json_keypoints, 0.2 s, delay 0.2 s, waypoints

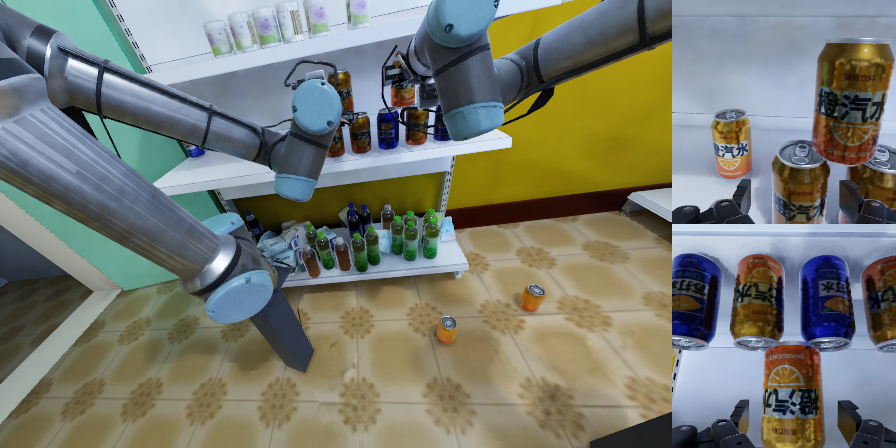R 425 114 903, 89 30 -34, -32 95 0, 74. L 346 323 832, 87 37 -33, 39 -92 0, 74. Camera -261 41 997, 70 37 -61, 34 -92 -17
{"right": {"points": [318.7, 77.6, 943.7, 440.6, 69.5, 902.7, 410.3, 158.6, 903.0]}, "left": {"points": [241.2, 279.2, 871.5, 363.7, 279.9, 831.7, 327.4, 366.4, 832.0]}}

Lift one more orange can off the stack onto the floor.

{"right": {"points": [318.2, 79.8, 945.6, 439.9, 72.7, 903.9, 408.9, 161.2, 903.9]}, "left": {"points": [241.7, 277.2, 872.1, 364.3, 278.3, 832.8, 327.9, 364.3, 832.8]}}
